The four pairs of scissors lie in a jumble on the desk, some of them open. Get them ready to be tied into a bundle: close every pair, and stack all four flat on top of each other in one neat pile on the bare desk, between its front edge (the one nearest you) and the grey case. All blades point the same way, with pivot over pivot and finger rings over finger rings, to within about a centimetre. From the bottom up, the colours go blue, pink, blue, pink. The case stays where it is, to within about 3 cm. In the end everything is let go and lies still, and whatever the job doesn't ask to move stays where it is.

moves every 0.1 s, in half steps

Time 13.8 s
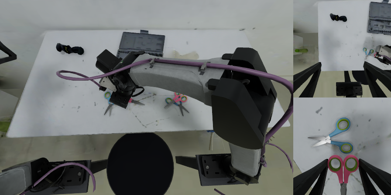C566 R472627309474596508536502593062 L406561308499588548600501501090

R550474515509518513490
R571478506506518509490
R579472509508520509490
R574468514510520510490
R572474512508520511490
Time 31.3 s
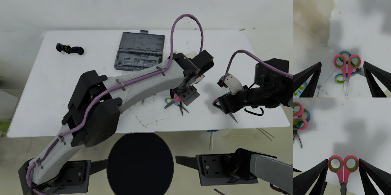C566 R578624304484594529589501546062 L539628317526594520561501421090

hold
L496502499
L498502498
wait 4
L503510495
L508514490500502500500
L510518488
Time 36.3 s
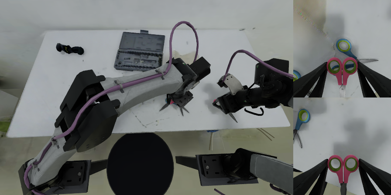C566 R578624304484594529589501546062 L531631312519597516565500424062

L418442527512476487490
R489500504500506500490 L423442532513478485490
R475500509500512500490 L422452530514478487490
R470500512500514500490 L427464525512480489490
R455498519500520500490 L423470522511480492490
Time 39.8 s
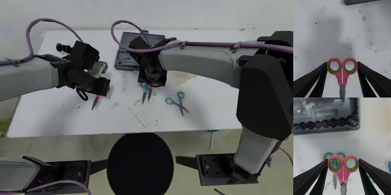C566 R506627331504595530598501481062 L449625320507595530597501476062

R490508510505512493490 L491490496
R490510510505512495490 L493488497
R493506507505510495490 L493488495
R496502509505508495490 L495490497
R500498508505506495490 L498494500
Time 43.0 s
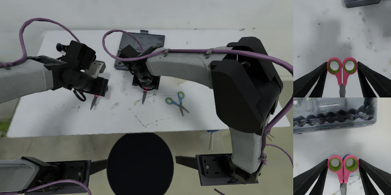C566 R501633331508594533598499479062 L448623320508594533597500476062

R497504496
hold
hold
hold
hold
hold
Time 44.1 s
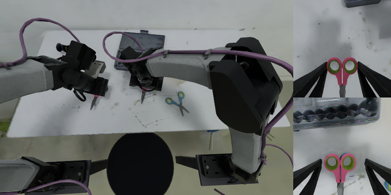C566 R501634330508595532598499479088 L448623320508594532597500476062

R499494504
R497484505
R495472507
R495454507498494502500
R496436509495488503500
R520438488489478504500
R547440468485470505500
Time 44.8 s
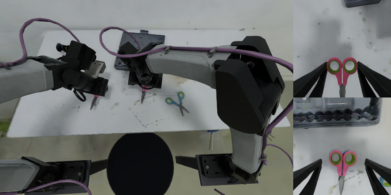C566 R500630329505596528599499487088 L448623320508594532597500476062

R547450472489476504500
R555462469490478502500
R554476465491478504500
R569484449488474502500
R551478469493482505500
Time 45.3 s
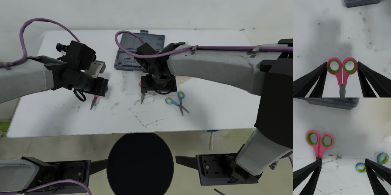C566 R513627319503598518600496501088 L448623320508594532597500476062

R546474475495480507500
R547478472495476507500
R563482457491474506500
R569482456491474504500
R567482456491472504500
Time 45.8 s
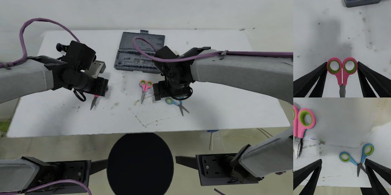C566 R525626310500599512599498515088 L448623320508594532597500476062

R563486457491472504500
R543488469493478504500
R536494475492478502500
R532498477492480502500
R536502475492480500500
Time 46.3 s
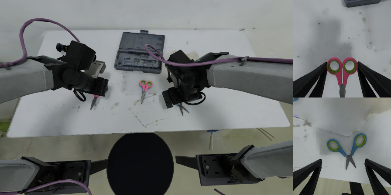C566 R534627304500600506596498529088 L448623320508594532597500476062

R532498477492484502500
R525494483494486501500
R516492489496490503500
R515496491496490503500
R513498491496490501500
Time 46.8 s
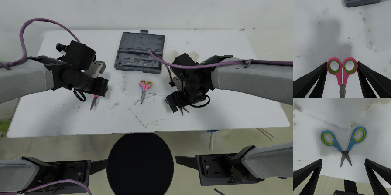C566 R537629301501600502593499537088 L448623320508594532597500476062

R515502491494490501500
R513504491494490501500
R515506491494492501500
R513504491494494501500
R509502494
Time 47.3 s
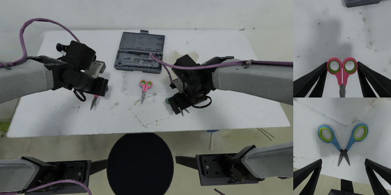C566 R539630300501600500590499543088 L448623320508594532597500476062

R505500497
R505500497
R505500497
R505500497
R504500497
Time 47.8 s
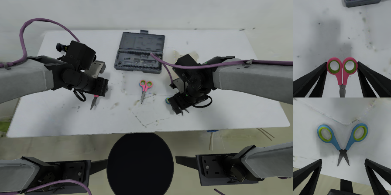C566 R539630300500600500590500543088 L448623320508594532597500476062

R503500495
R501498496
R502498498
hold
hold
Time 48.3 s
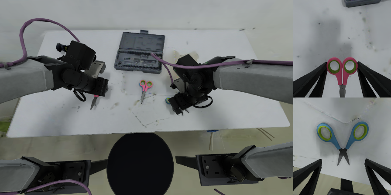C566 R540630300500600499590500543088 L448623320508594532597500476062

hold
hold
hold
R499508504502498500460
R499516506502498500460
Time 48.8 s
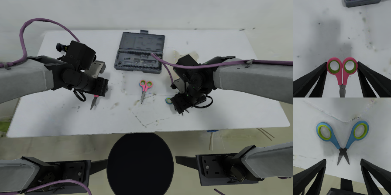C566 R540630300500600499590500543060 L448623320508594532597500476062

R499522506502498500469
R499524506502498500490
R499526506500498500494
R500526508
R499522506
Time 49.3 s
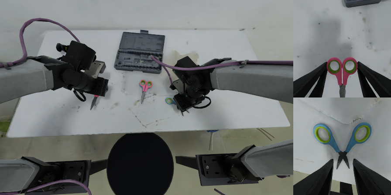C566 R540633300500600498590500544039 L448623320508594532597500476062

R499520504
R499518504
R499516504
R498516502
R498514500
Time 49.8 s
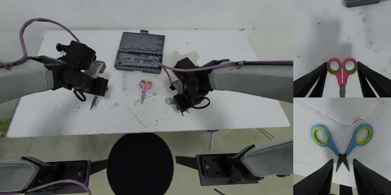C566 R540634301500600499590500544039 L448623320508594532597500476062

R498512500
R500510500
R500510500
R500510500
R500508500
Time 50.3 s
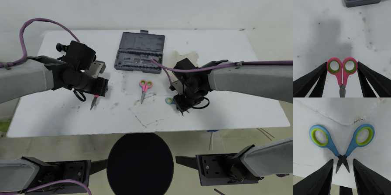C566 R540635301500600499590500544039 L448623320508594532597500476062

R500506500
hold
hold
hold
hold
R500500500500498498493
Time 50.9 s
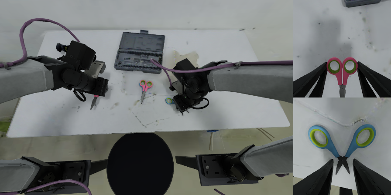C566 R540636301500600499590500544038 L448623320508594532597500476062

R500500498500498498493
R500500498500498500489
R500498500502500500492
R502498500502500500488
R502498498502500500491
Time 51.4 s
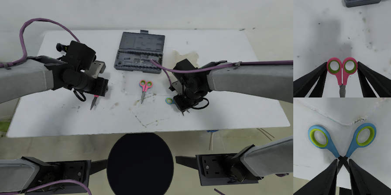C566 R540636301500600499590500544021 L448623320508594532597500476062

R502498498500500500488
R502498498500500500492
R502498498500500500484
R502498498500500500486
R500486500500500500488
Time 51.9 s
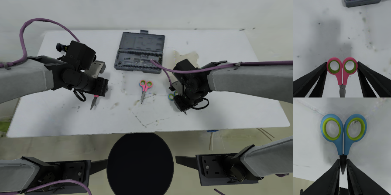C566 R540636301500600499590500544013 L448623320508594532597500476062

R498476502500500500488
R493456507500508500488
R485438515502514500490
R458424527504528501490
R438420529504540501490
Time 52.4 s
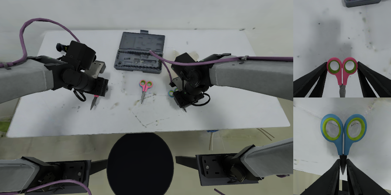C566 R537629303500600499592500538013 L448623320508594532597500476062

R421436524502542502490
R418458520498544498490
R422482516493544497490
R422494518493544495490
R421496522495542497490
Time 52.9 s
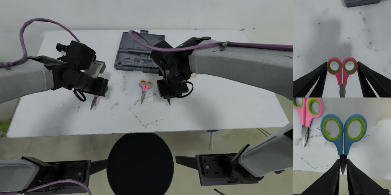C566 R520622308499600500599501517013 L448623320508594532597500476062

R421496524498538498490
R438498518498532498490
R452500514498530498490
R460502512498530498490
R460504512498528498490
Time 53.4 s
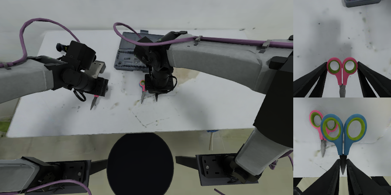C566 R509622312499600500600501500013 L448623320508594532597500476062

R461504510498524498490
R467504509498520498490
R473504505498516498490
R476506505500518498490
R478508504500518498490
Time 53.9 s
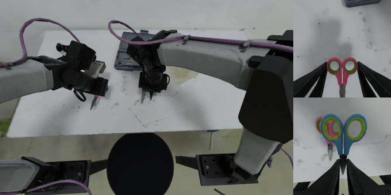C566 R504623313500600499599500489013 L448623320508594532597500476062

R476510505500520500490
R479508506500520500490
R481506506500514500490
R483502505500510500490
R485502505
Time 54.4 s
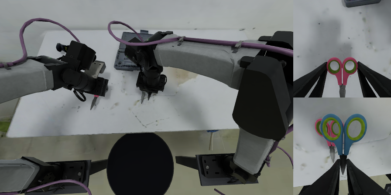C566 R503624314500600499598500481013 L448623320508594532597500476062

R488502502
R490502502
R490502502
R490502502
R494500499
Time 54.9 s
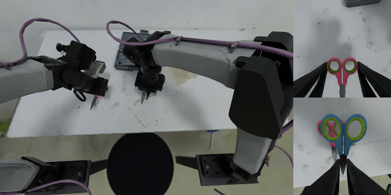C566 R502624314500600499598500479013 L448623320508594532597500476062

hold
hold
hold
hold
hold
R488508502
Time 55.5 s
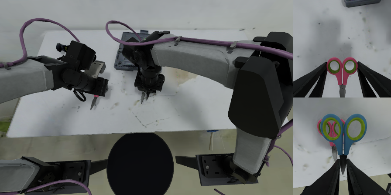C566 R501624314500600499598500479013 L448623320508594532597500476062

R478516504
R480516502
R482520502
R484518503
R483518507
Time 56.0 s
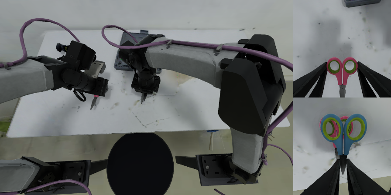C566 R498628314501600498598498479013 L448623320508594532597500476062

R485516505503498504490
R487514505
R487514507
R489516504
R493518504
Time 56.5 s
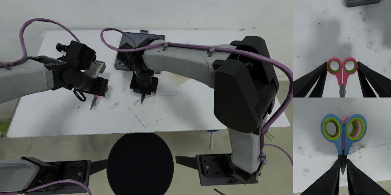C566 R497630314501600498598499480013 L448623320508594532597500476062

R495516503
R495512503
R496512501
R498512500
R500510498
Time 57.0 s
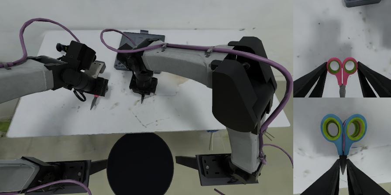C566 R496631315500600499598500480013 L448623320508594532597500476062

R500510498
R500510498
R502510498
R504508497
R502506498
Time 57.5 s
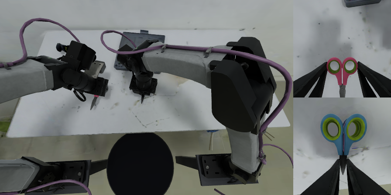C566 R496632315500600499598500480013 L448623320508594532597500476062

hold
hold
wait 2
R502500500500500498540
R502500500500500498540
R500500500500500498531
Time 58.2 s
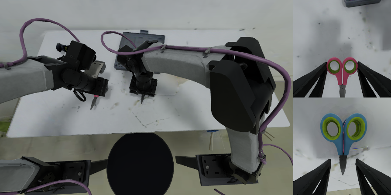C566 R496632315500600499598500480051 L448623320508594532597500476062

hold
R500496502
R500494502
R500494502
R500494502
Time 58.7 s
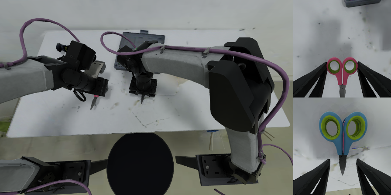C566 R496633314500600498598499480053 L448623320508594532597500476062

R497486505
R495474507
R498458509
R503448505
R533448491500500498536
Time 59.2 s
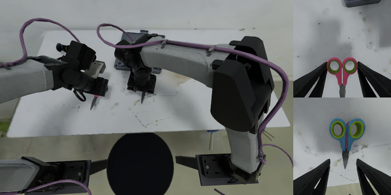C566 R495627316500600499598500480062 L448623320508594532597500476062

R560446484500500498536
R560452484500500500519
R569448488 L511496502
R576454493505500505500 L521490504
R591462484 L530486506
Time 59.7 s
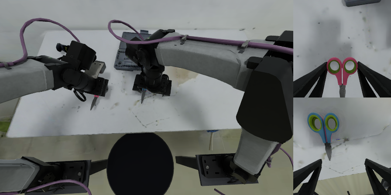C566 R507622310503600496598497480088 L449623320508595532597500476062

R562466494505500505500 L528484509
R557466499507498507500 L541488512
R563468498507498507500 L550492515
R581468488505498505500 L562496516500496502490
R588464491507500505500 L571494518502494502490
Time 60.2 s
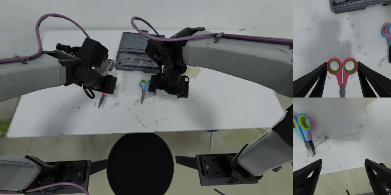C566 R521618307502600496598497479088 L458623322509595531597499475062

R586462491507498507500 L573492520502492502490
R583466487507496505500 L574492522502492502490
R581470488507496505500 L578494523502492502490
R577472487505496503500 L580494523502492502490
R569478486504496501500 L573496518500492502490
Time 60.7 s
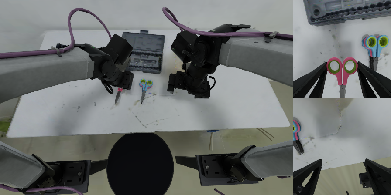C566 R537612305500600498598499478088 L475622326509594532597499476062

R556480487502494502500 L573496516500492502490
R546486485502494502500 L568498515501492504490
R538486488 L564498514501492504490
R529490490 L545500509501494504490
R519490492 L534502505501494504490
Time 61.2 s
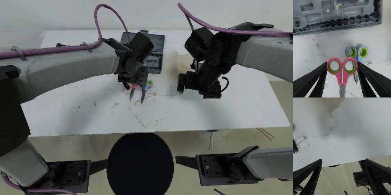C566 R543610304500600498598499480088 L488622330509594532597499477062

R513494493 L528504507501494504490
R511494494 L530504508501494504490
R511494494 L532504506
R511494494 L525504503
R507494496 L519502502
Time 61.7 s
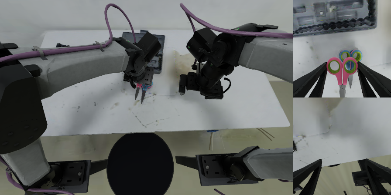C566 R544610303500600498598500481088 L493623331508595532598499479062

R504496499 L517504503
L517506503
L519510502
L515508501
L511504502
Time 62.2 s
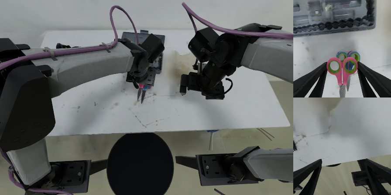C566 R545610303500600499598500481088 L495625331507595531598499479062

L509500502
L509496504
L507498503
L507498503
L504500499
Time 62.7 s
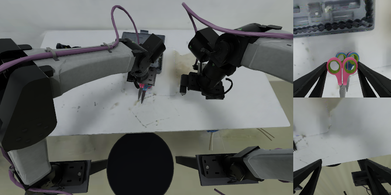C566 R545610303500600499598500481088 L496625331507595532598500480062

hold
hold
hold
hold
L508508500
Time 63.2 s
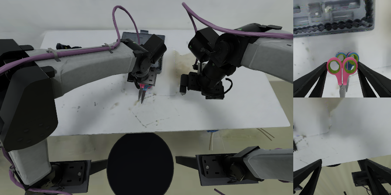C566 R545610303500600499598500481088 L496625331506594532598501480062

L516514499
L520516498500504500490
L516512499
L515510501
L513508505
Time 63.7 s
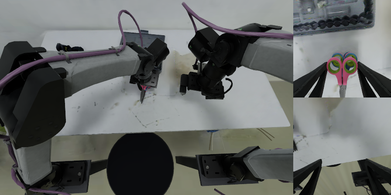C566 R545610303500600499598500481088 L498628331505595531598502479062

L513508505
L511508504
L509508504
L507506505
L507504503
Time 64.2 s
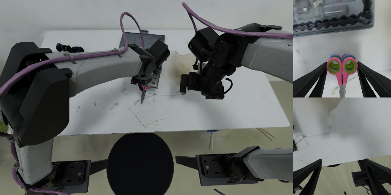C566 R545610303500600499598500481088 L499629331505595532598502479062

L505504503
L504504501
L502504502
L502504502
hold
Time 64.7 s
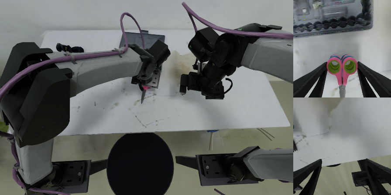C566 R545610303500600499598500481088 L500629332506594532598501479062

L502504498
L499504496
L497504496
L495504497
L495504497
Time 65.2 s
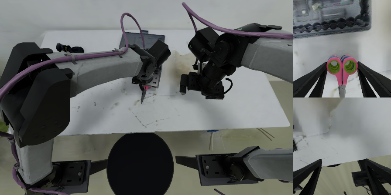C566 R545610303500600499598500481088 L500629332507594533598501478062

L495504497
L498502498
hold
hold
L498502498498502500529
L498502498498502500529
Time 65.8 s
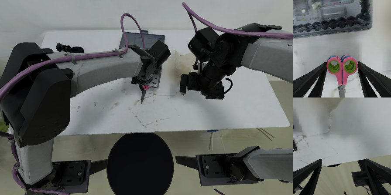C566 R545610303500600499598500481088 L500630332507594533598501478077

L498502498498502500525
hold
hold
hold
L502490500
L504478501
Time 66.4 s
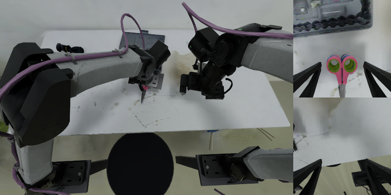C566 R545610303500600499598500481088 L500630331506595532597501478090

L507456503494500501500
L510434508490500500500
L497416495480500502500
L473416469469500506500
L448426445460500512500
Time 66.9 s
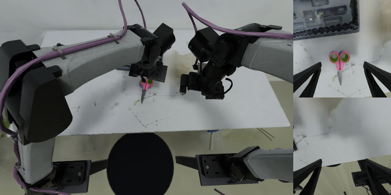C566 R545610303500600499598500481088 L501617331506597524597499477090

L435436431454500515500
L442448434456500515500
L454456442460500512500
L469474459469500508500
L478490472479500506500
